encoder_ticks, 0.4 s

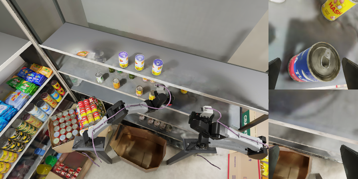R joints 71 28 33 -69 61 60, 156 -357 148, 90 -8 -43, -9 -100 0, 87. L joints -65 140 108 11 -28 -42, 339 -185 93, 77 -55 -32, -36 -79 50, 87. Camera -242 69 1100, 54 1 -84, 2 -100 0
2856,2363,2427,1266,2741,2729,87,1313,3644,3282,2170,1734,1570,87

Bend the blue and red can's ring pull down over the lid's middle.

2856,2363,2427,1266,2741,2729,87,1311,3646,3291,2164,1733,1570,87
